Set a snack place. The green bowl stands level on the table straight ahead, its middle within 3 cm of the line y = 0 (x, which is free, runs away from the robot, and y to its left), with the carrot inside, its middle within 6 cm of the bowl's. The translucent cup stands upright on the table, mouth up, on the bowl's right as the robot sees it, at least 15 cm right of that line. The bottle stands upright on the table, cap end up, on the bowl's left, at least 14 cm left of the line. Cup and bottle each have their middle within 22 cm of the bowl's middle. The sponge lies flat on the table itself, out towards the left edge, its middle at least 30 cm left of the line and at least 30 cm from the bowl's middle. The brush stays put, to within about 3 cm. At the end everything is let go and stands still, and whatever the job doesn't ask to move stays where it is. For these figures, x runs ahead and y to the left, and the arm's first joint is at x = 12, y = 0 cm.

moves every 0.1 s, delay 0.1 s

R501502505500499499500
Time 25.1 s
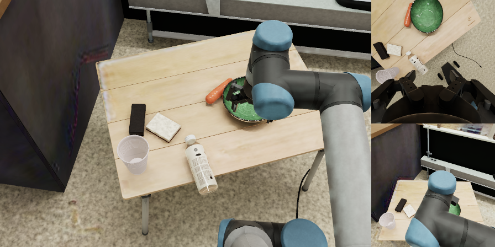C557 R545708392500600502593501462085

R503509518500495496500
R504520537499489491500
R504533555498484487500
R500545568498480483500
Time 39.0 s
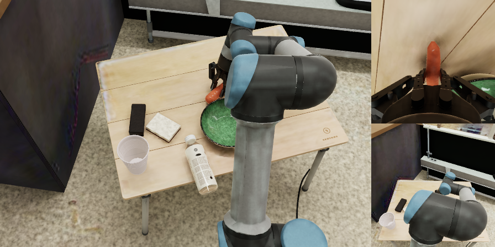C557 R531782468477594475573500432033

R499499499500500500467
R499494500499500500467
R499488500
R499483500
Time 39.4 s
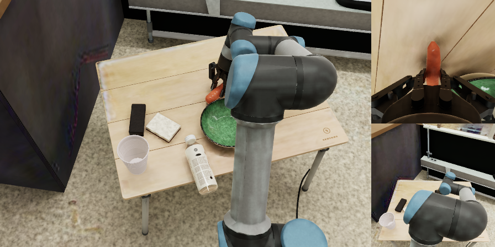C557 R531781468476594475573500432033

R499481500
R499481501
R499484501
R499484501
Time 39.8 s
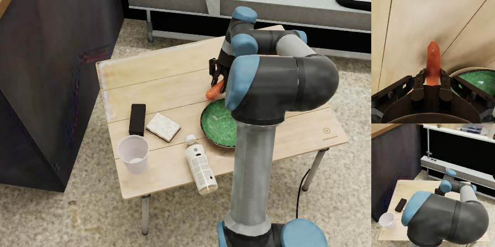C557 R531776468476594474573500432033

R499483501
R499480501
R499481501
R499481501
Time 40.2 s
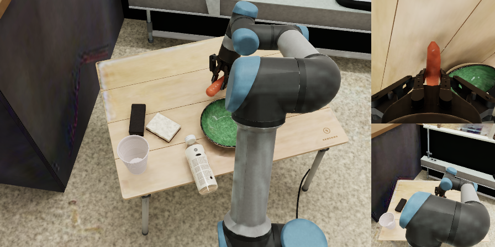C557 R531770468476594474573500432033

R499483501
R499488501
R499494500
R499497501
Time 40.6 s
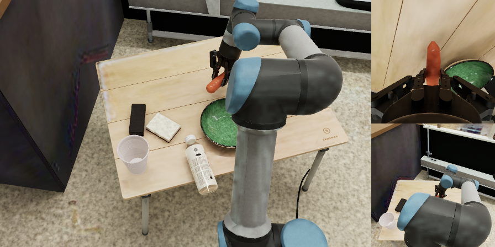C557 R531766468476594474573500432033

R499498500
R499498501
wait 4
R501499495501498500490
R504499481501492500490
R508498461501484499490
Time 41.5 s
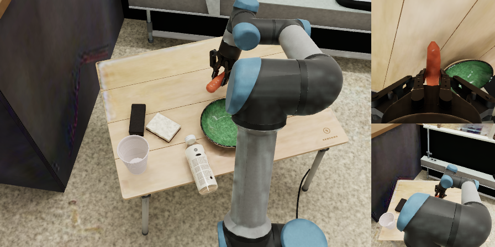C557 R532765467477594474574500433033

R511498444501477499490
R514498433501473499490
R514499429500472500490
R514500432499474500490
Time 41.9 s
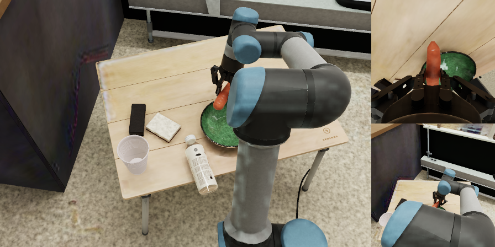C557 R536764447485594470590500456032

R511502443499478500490
R508502462500485500490
R503501482500493500490
R501500495
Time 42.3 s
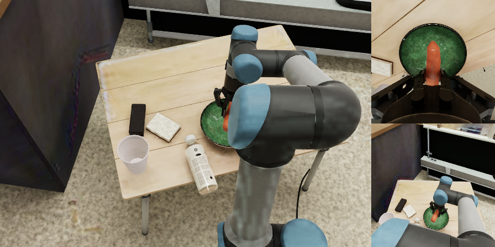C557 R539765429493594467598500479032

hold
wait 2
R500507500
R500513500
R500518500
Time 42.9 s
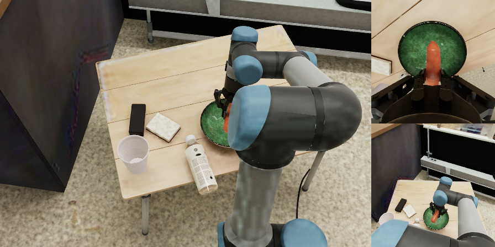C557 R539765429493594467598500479032

R500518499
R500516499
R500516499
R500517499
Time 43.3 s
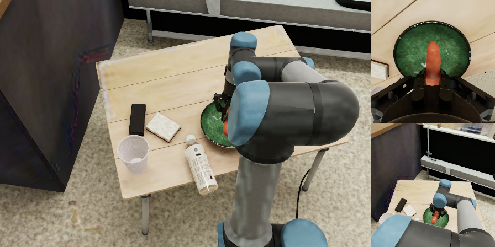C557 R539771429493594467598500479032

R500519499
R500519499
R500517499
R500513499
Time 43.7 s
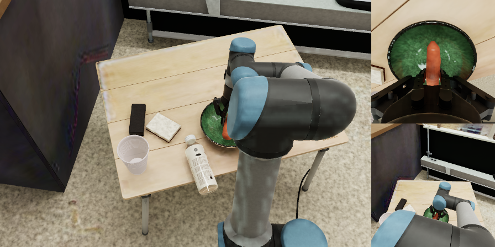C557 R539777429493594467598500479032

R500511499
R500508499499500500520
R500506499499500500520
R500503499499500500520
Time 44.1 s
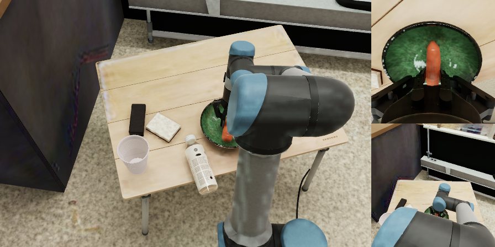C557 R539779429493594467598500479036

R500503499500500500514
R500496499
R500490500
R500483500
